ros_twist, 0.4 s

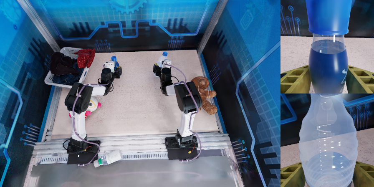R 518 -221 121, 98 3 -22, -2 -98 -21, 63. L 538 106 97, 93 -27 -27, -23 -96 18, 46. Camera -144 -49 978, 46 -1 -89, -5 -100 -1

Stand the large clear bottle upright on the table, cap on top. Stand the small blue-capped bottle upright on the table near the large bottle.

right_twist: {linear: {x: 0.083, y: 0.058, z: -0.047}, angular: {x: -0.30, y: -0.15, z: 0.21}}
right_gripper: {position: 0.058}
left_twist: {linear: {x: 0.077, y: -0.072, z: -0.052}, angular: {x: 0.17, y: -0.27, z: -0.13}}
left_gripper: {position: 0.042}
